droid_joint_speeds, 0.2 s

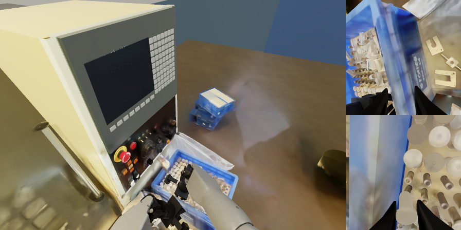R joints -25 3 29 47 44 -39 62, 561 47 130, -8 27 -96, 90 -38 -19, 25. L joints 2 27 -34 -95 -57 -23 51, 446 43 224, 18 -55 -82, -58 62 -54, 32. Torso joints -45. Base. Camera 155 61 1049, 76 1 -65, -1 -100 -3

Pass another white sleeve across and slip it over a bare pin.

[0.00, 0.00, 0.00, 0.01, 0.00, 0.01, -0.02, 0.73, 0.00, 0.00, 0.00, 0.00, 0.00, 0.00, 0.00, 0.64, 0.000, 0.000, 0.000, 0.00]
